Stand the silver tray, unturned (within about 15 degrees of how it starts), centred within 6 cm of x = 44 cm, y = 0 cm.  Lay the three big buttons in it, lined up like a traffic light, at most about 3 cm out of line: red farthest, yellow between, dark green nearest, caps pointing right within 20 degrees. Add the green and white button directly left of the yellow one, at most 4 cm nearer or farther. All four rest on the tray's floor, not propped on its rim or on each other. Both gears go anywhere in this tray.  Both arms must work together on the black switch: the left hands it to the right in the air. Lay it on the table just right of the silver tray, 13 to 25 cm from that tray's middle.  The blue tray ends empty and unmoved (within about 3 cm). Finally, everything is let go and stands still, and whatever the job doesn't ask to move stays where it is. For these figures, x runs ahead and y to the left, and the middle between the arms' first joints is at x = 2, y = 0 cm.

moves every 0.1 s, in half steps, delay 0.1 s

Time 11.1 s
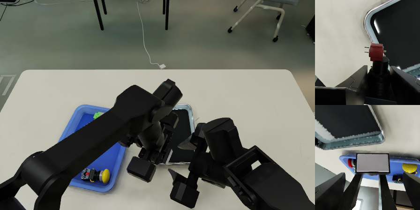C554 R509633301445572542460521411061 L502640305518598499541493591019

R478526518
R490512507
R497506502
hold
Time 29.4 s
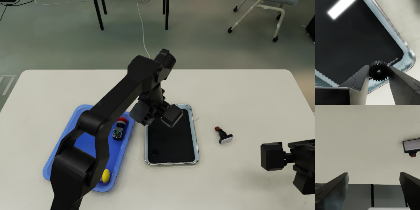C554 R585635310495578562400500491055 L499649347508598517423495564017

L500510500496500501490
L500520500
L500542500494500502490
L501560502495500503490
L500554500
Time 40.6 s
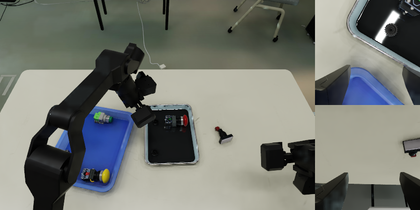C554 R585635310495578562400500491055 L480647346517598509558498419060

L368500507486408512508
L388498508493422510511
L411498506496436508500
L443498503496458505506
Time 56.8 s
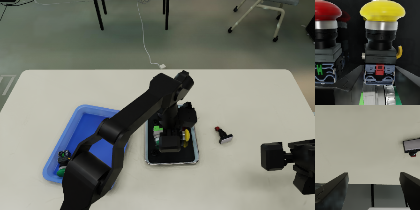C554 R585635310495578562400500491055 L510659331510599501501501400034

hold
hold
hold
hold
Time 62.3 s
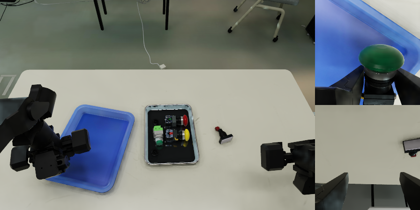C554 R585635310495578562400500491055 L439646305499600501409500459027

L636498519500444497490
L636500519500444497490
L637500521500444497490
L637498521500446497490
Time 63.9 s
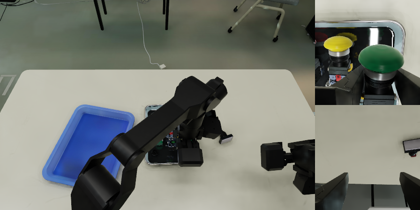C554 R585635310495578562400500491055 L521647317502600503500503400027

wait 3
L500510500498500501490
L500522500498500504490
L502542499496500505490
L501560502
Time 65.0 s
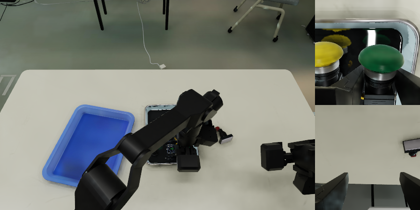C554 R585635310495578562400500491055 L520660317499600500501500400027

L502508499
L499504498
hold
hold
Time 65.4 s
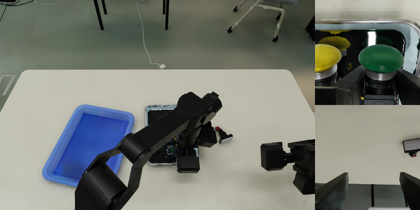C554 R585635310495578562400500491055 L520661317499600501501501400027

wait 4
L500500500500500500514
L500500500500500500510
L501498502500500500509
L500500500
hold
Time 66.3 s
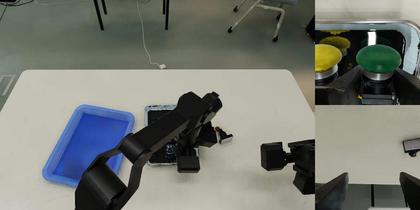C554 R585635310495578562400500491055 L520661317499600501501501400035

hold
hold
hold
L500486500
L500474500
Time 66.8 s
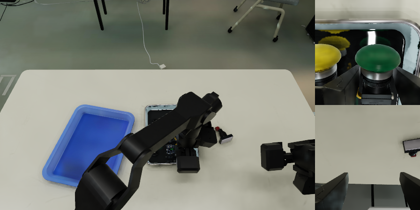C554 R585635310495578562400500491055 L520661317499600501501501400035

L498440501504500495500
L494412502507500493500
L476396507515500490518
L459394512520500486518
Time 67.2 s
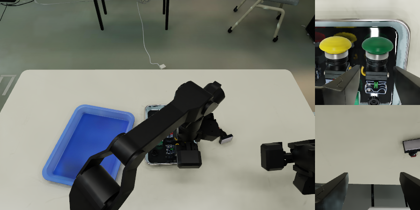C554 R585635310495578562400500491055 L519645317503600505501505400045

L448402517521500485526
L447406518523500484515
L453422516519500489519
L462438515516500488508
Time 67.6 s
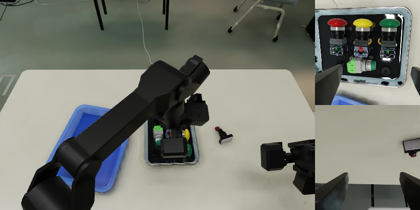C554 R585635310495578562400500491055 L510628321513597519502518402075

L476458507510500493509
L483474504507500495500
L494488502
hold
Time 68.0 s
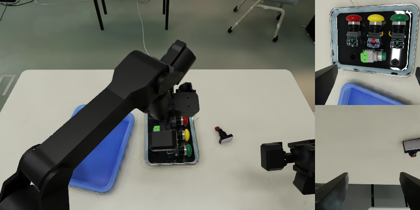C554 R585635310495578562400500491055 L505620322517595525503525403084

hold
hold
hold
hold
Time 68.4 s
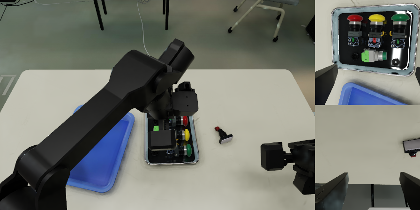C554 R585635310495578562400500491055 L505620322517595526503525403084

hold
hold
hold
hold
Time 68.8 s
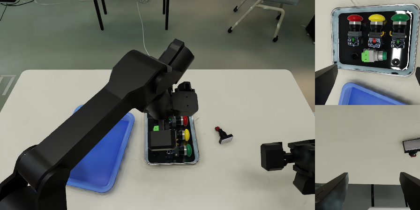C554 R585635310495578562400500491055 L505620322517595526503525403084

hold
hold
hold
hold
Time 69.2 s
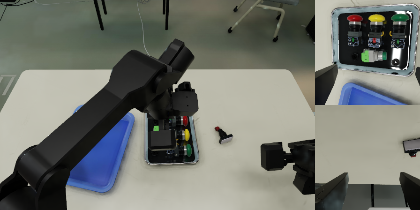C554 R585635310495578562400500491055 L505620322517595526503525403084

done
